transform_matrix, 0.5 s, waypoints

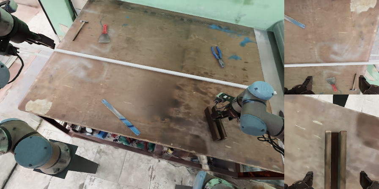R 377 -367 104, 0 -1 -100, -30 95 -1, 88. L 374 490 412, 48 2 -88, 0 100 2, 87. Camera -3 21 874, 48 7 -88, 23 -97 5
right matrix: -0.953 -0.302 -0.002 0.377 -0.302 0.953 -0.007 -0.367 0.004 -0.006 -1.000 0.104; gripper: 0.088
left matrix: -0.877 0.002 0.481 0.374 0.012 1.000 0.017 0.490 -0.480 0.020 -0.877 0.412; gripper: 0.087

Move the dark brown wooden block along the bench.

right matrix: -0.953 -0.303 -0.003 0.377 -0.303 0.953 -0.006 -0.366 0.005 -0.004 -1.000 0.052
